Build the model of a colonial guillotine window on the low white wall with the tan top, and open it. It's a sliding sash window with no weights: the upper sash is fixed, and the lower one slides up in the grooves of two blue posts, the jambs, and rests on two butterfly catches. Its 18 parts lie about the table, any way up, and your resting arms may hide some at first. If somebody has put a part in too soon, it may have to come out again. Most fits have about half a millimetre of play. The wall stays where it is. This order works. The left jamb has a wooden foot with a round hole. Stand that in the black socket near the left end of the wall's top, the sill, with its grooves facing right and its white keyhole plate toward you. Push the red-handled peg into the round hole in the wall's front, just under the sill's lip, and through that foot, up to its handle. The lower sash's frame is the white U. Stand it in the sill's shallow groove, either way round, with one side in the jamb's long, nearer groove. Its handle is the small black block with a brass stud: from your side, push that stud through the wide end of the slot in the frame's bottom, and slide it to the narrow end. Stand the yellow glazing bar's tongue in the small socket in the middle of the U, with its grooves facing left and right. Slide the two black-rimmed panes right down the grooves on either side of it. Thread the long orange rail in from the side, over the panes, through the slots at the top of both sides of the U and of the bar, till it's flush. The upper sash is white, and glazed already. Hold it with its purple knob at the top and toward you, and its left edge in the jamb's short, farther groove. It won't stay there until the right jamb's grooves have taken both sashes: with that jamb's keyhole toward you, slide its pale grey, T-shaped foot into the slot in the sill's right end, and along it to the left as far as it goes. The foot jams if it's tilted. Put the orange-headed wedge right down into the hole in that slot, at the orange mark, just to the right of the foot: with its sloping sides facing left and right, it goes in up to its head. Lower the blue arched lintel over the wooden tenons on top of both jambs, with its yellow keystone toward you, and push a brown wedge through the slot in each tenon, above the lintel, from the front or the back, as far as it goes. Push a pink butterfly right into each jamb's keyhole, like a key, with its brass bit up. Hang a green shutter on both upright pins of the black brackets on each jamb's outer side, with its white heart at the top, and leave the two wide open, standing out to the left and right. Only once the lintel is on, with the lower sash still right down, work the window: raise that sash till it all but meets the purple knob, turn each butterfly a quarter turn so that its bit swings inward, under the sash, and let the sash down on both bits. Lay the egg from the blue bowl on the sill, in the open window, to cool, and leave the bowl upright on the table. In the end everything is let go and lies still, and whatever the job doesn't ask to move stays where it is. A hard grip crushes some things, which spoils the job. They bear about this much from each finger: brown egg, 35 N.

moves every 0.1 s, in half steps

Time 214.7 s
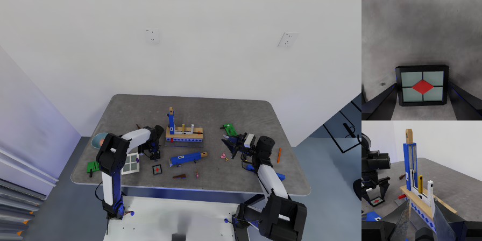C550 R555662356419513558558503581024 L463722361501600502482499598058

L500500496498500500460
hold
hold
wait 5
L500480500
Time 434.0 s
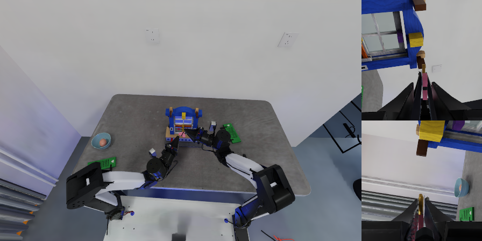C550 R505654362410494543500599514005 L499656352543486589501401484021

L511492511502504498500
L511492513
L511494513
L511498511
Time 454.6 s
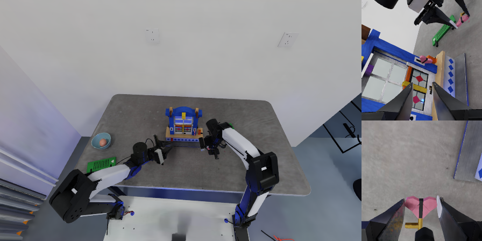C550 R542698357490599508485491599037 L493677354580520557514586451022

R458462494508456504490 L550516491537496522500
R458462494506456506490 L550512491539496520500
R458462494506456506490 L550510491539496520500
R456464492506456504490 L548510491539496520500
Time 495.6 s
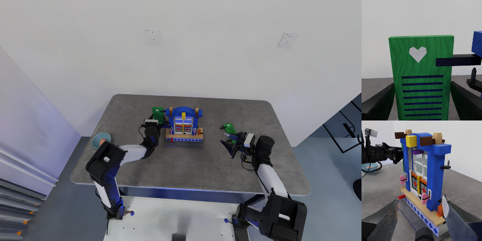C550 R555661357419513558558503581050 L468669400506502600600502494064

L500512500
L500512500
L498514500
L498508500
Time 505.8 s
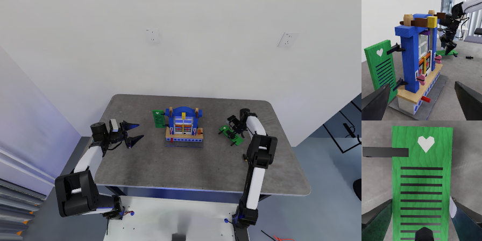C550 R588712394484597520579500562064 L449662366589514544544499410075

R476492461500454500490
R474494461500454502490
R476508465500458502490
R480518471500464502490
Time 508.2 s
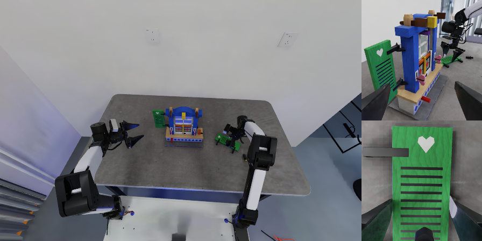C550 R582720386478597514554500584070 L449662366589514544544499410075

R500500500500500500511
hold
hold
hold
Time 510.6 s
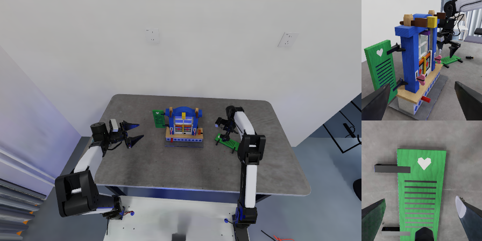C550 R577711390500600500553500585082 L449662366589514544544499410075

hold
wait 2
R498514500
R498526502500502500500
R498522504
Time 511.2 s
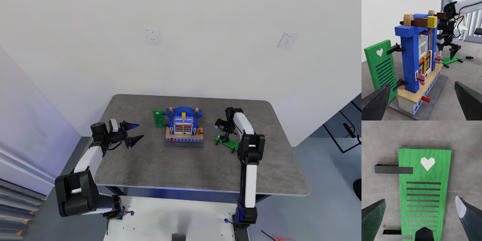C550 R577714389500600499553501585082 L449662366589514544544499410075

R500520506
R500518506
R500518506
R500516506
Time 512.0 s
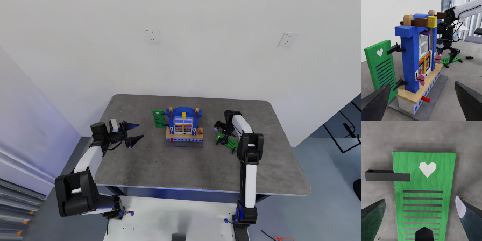C550 R577719389500600499554501584082 L449662366589514544544499410075

R500508504
R500504504
R500500504502502500460
R500500504502502500460
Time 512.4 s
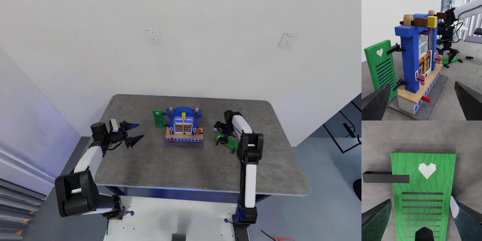C550 R577720389500600499554501584066 L449662366589514544544499410075

R500500504502500500460
R498500502502500500460
R498500502502500500460
R500500500500500500460
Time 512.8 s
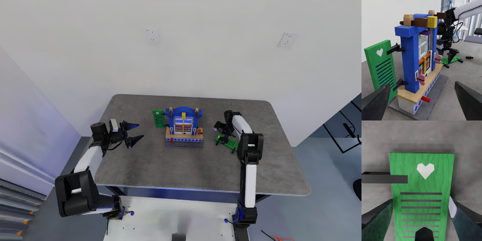C550 R577720389500600500554500584064 L449662366589514544544499410075

hold
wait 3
R500478500
R500456500
R490440501512506507490
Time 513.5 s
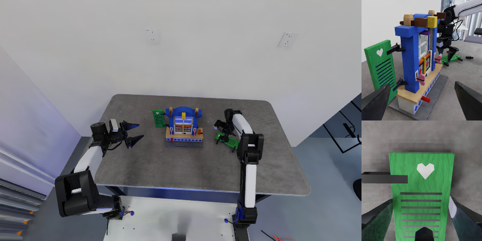C550 R577716390500600501555500584064 L449662366589514544544499410075

R482434503523512513490
R475432511533518518490
R473438517537520520490
R471440518537520520490
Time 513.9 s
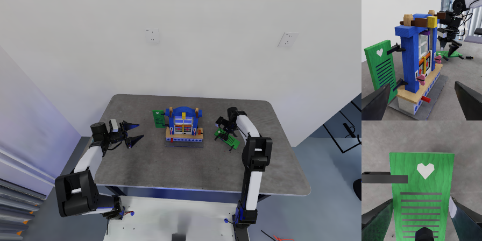C550 R573706389491598518564491577064 L449662366589514544544499410075

R471438520539520520490
R471436520539520522490
R471436522539520522490
R471434522539520522490
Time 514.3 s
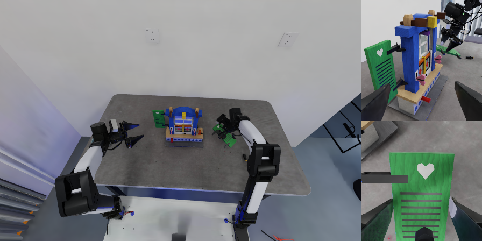C550 R568698391485591538573484567064 L449662366589514544544499410075

R471432522541520520490
R473430521541520520490
R473428521541520520490
R475434521541520522490
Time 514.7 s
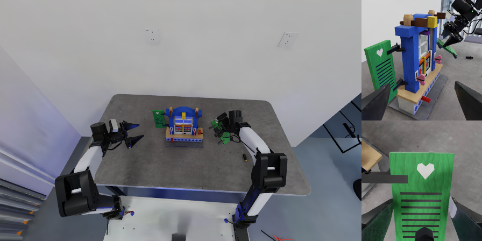C550 R563688392481579559582480553064 L449662366589514544544499410075

R477438521543522520490
R479444521543522520490
R479446521543522520490
R481448521543522520490
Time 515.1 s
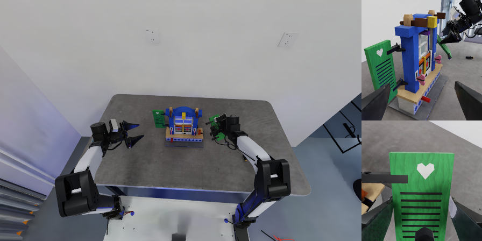C550 R557682394481559578591481537064 L449662366589514544544499410075

R481446521545524520490
R481444519545524522490
R481440519545524522490
R483440517545522522490
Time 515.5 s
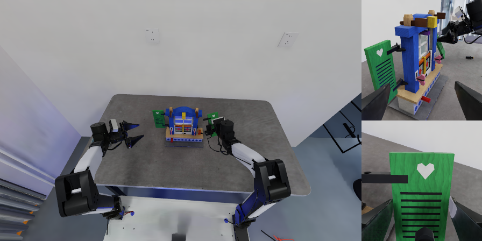C550 R551677396486537592597485521064 L449662366589514544544499410075

R485442515545524522490
R485448513543524522490
R485446511543524522490
R490450509537520520490
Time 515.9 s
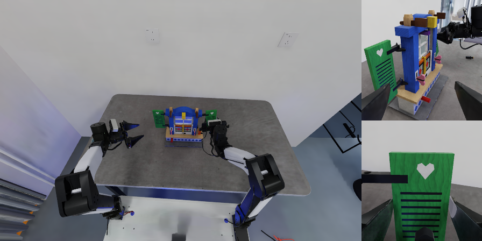C550 R547672398494517598599492508064 L449662366589514544544499410075

R496456506533518516490
R496464502525514513490
R494472500519510509490
R494478498512508505490
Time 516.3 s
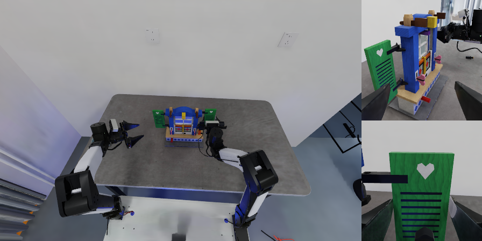C550 R545669399501503600600498499064 L449662366589514544544499410075

R492482496508504504490
R492482496506502504490
R494484498506500504490
R494484500506498502490
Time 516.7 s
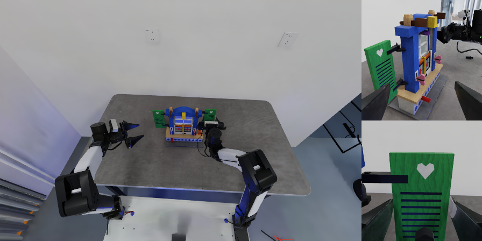C550 R544669398504502600600498496064 L449662366589514544544499410075

R494482500506498502490
R494484500506498502490
R494484500506498502490
R494486500
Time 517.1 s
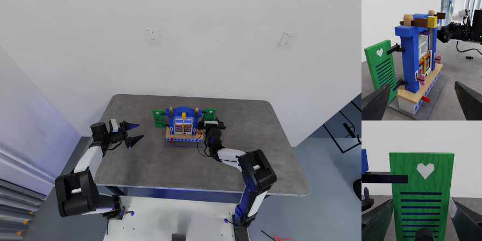C550 R543668398503500600600499497064 L449662366589514544544499410075

R498492500
R508496500
R508498500
R506498500
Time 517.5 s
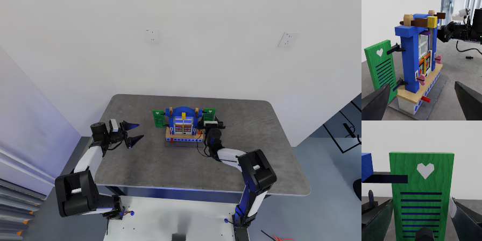C550 R543667398502500600600499498064 L449662366589514544544499410075

R504500500
hold
hold
hold
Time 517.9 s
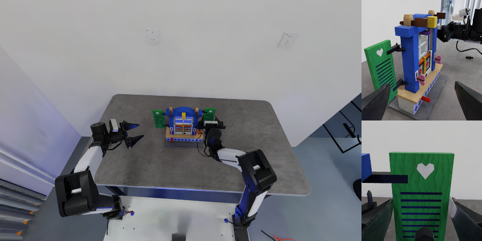C550 R543667398502499600600500498064 L449662366589514544544499410075

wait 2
R502500496498500502490
R502502494
R502502496
R500504498
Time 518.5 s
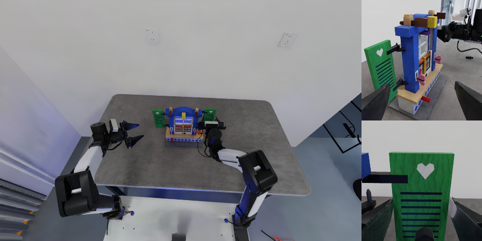C550 R544667398503500600600500497064 L449662366589514544544499410075

hold
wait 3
R498500500500498502490
hold
hold
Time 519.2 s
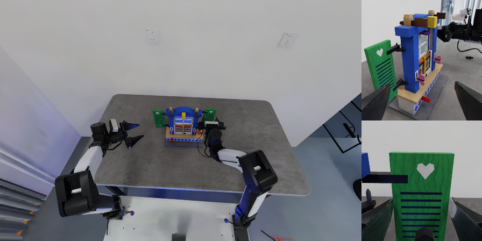C550 R544667397503500600600501497064 L449662366589514544544499410075

R498504500
R498510500
R500514500
R500516502
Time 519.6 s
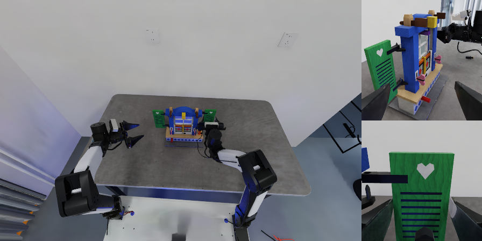C550 R544669397503500600600501497064 L449662366589514544544499410075

R498516502
R498516502
R500512502
R500508500
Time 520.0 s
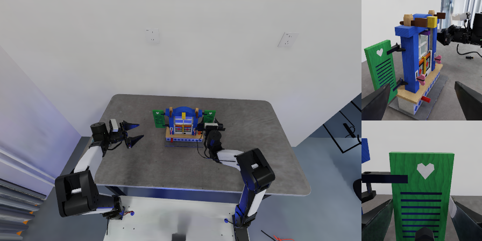C550 R543670397502500600600501498064 L449662366589514544544499410075

hold
hold
R500504502
R500504502
R500504500
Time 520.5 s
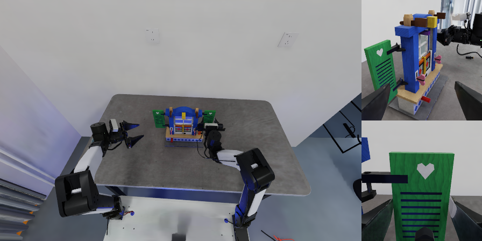C550 R543671397502500600600501498064 L449662366589514544544499410075

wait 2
R502506502
R500512502
R500516500
R500522500
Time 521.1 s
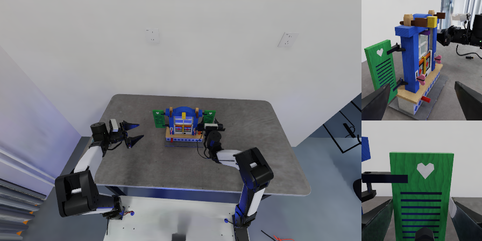C550 R543671398502497600600502498064 L449662366589514544544499410075

R500522500
R500520500494498498490
R500520500492498498490
R500520500492498498490
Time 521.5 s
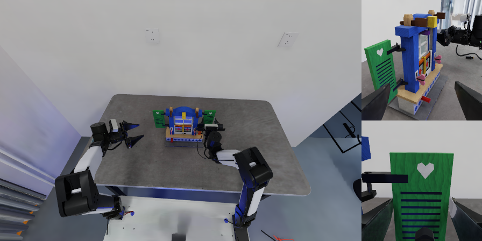C550 R543671398501496600600502499064 L449662366589514544544499410075

R500520500492500498490
R500520500494500498490
R500518500494500498490
R500516500
R500516498
hold
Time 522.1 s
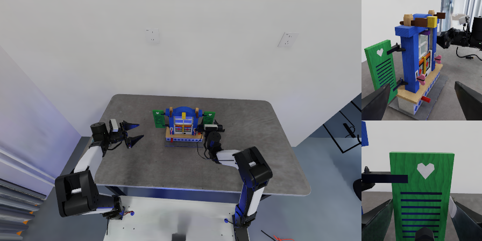C550 R543674398501500600600501499064 L449662366589514544544499410075

R500494500
R500496500
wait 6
R500498500500500500514
R500496500500500500514
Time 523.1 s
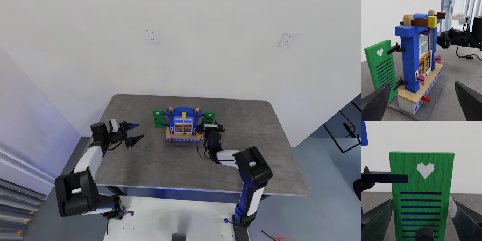C550 R543674398501500600600501499065 L449662366589514544544499410075

R500498500500500500511
R498492500
R498492500
R500492500
R500492500
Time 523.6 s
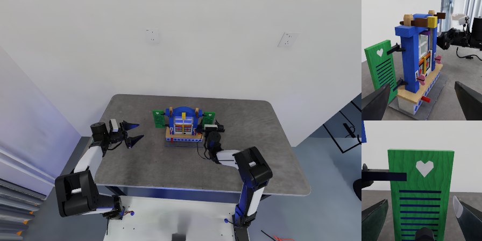C550 R544674397502501600600501498076 L449662366589514544544499410075

R505498484498498502500
R510504465494498500500
R532522462480500499460
R548536465468500500460
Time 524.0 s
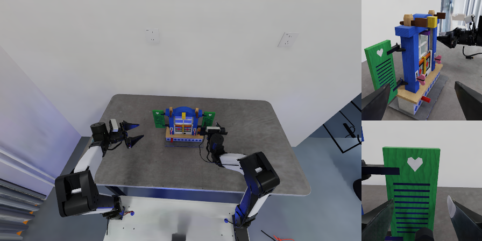C550 R548675392502508600600500498053 L449662366589514544544499410075

R543536476472498499470
R543540474470498500489
R546544469464496500500
R539536476470498500500
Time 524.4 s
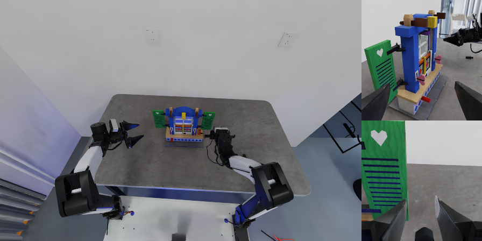C550 R556680387501524597600500499033 L449662366589514544544499410075

R541542474468498500500
R548544467464498500500
R541534474470498502500
R541536472470498500500
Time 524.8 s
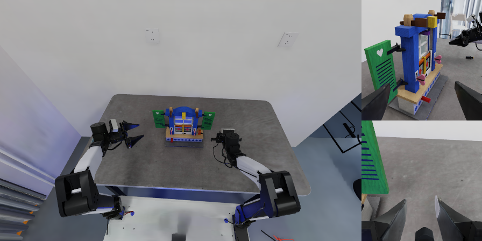C550 R566687382502544590600500498033 L449662366589514544544499410075

R546538469466498500500
R539530474472498499500
R541532472470498500500
R546534467466496500500
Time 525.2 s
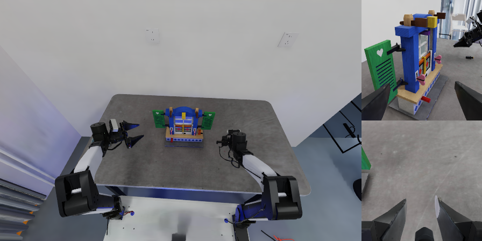C550 R575693377501561579600500498033 L449662366589514544544499410075

R541528472472498499500
R538530470470496500500
R544532468466496502500
R541530472472498499500
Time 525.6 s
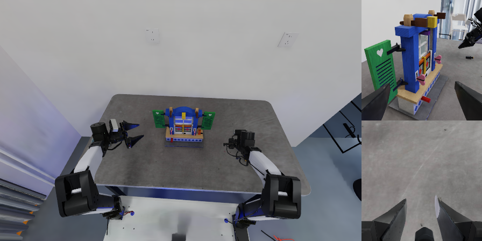C550 R584698371502575567600500498033 L449662366589514544544499410075

R540532468470496500500
R546534466466496502500
R539528472472498501500
R536530470472496501500
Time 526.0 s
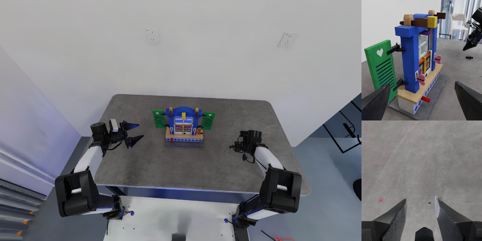C550 R592703366501586552600500498033 L449662366589514544544499410075

R537526472472496501500
R538526470472498499500
R521518479482496501500
R519514483486498501500
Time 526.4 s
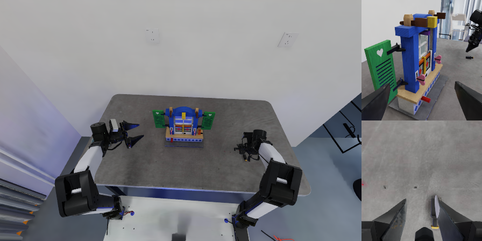C550 R599707362501592539600500498033 L449662366589514544544499410075

R519512485486498501500
R517512485486498501500
R513510485488498501500
R513510487488498501500
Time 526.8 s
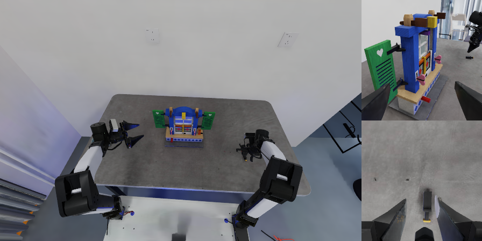C550 R602709360500595532600500499033 L449662366589514544544499410075

R513508489490498501500
R511508489490498501500
R511508489490498501500
R509508489492500500500
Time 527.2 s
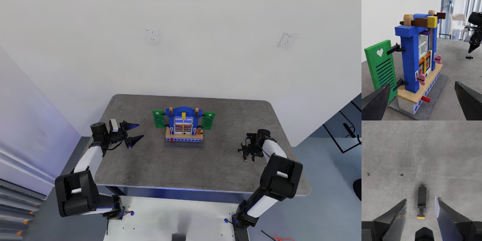C550 R604710359499596528600501500033 L449662366589514544544499410075

R504504492
R502502496
hold
hold
R499502484514500501500
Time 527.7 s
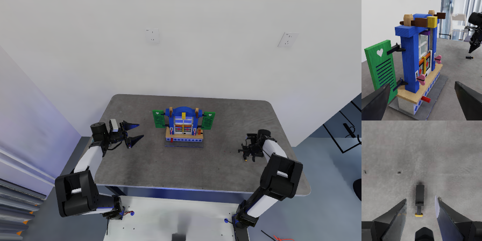C550 R605711357500596527600500499033 L449662366589514544544499410075

R500502470528502503500
R501498472538502504500
R501494484536502502500
R497494490532500502500
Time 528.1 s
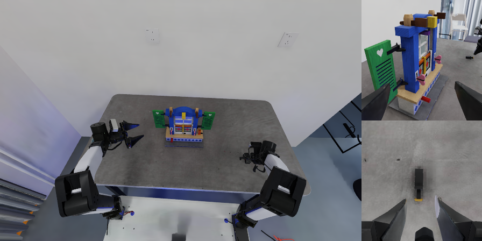C550 R605712350500589545600502496033 L449662366589514544544499410075

R498492498520498501500
R498494498516498501500
R498494494516498501500
R497496490516500501500
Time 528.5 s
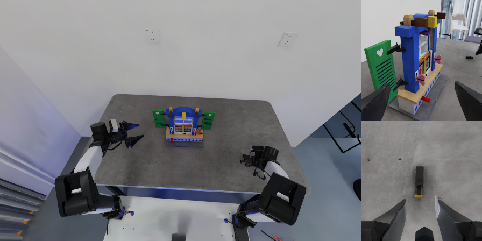C550 R605712348500584554600503496033 L449662366589514544544499410075

R498494492518500499500
R498496492518500501500
R498494496516498501500
R498494500510498499500
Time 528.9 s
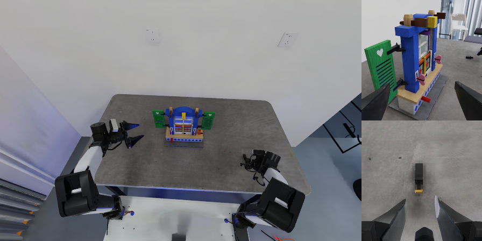C550 R605712346500580560600504495032 L449662366589514544544499410075

R496494504
R498496502
R498496502
R498496502
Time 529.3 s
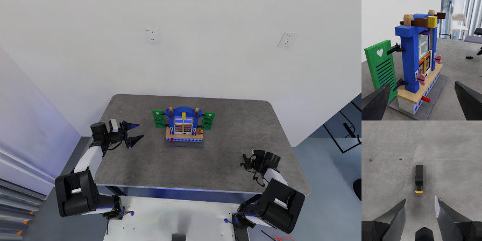C550 R605711347500579562600503495032 L449662366589514544544499410075

hold
hold
hold
hold
R499514512
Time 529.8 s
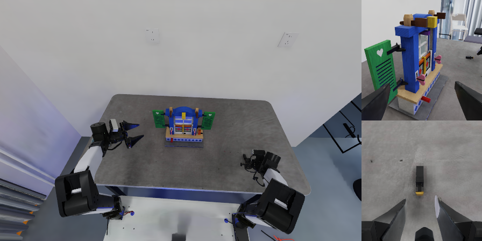C550 R604711347500578562600503496032 L449662366589514544544499410075

R497526522502500498500
R501522516
R505518516
R505518516
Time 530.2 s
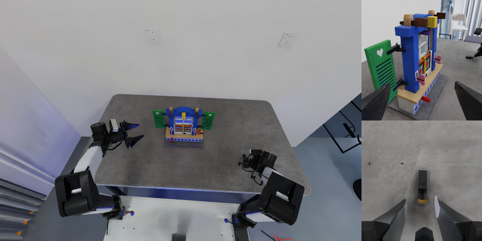C550 R604715351500578563600502498032 L449662366589514544544499410075

R505520514
R505516512500504496500
R504510508
R504510506
